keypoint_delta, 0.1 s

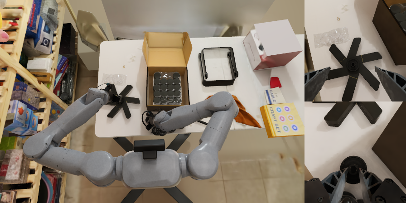R -35 1259 329, -34 90 28, 63 0 78, 18. L -248 1128 448, 17 88 45, 94 0 -35, 82. Camera 1314, -1 94 34, 100 2 0

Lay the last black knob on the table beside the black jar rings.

R500512500512500514489500487 L500500500504500499495500502
